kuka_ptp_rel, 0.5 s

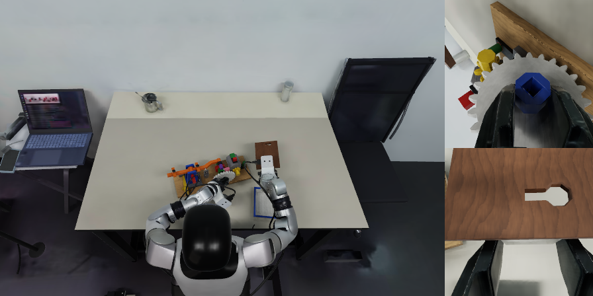R joints -41 -43 8 3 66 67 -39, 384 -244 84, 71 -20 -68, -5 -97 22, 40. L joints -51 24 -57 0 64 10 -46, 345 -55 67, 66 -47 -59, -18 66 -73, 24. Camera -180 -18 1068, 57 -2 -82, 0 -100 2

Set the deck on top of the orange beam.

R: GRIP(0.0)
L: PTP_REL {A1 -1.80, A2 0.05, A3 0.58, A4 3.07, A5 -1.15, A6 -2.06, A7 0.79}
L: GRIP(0.0)
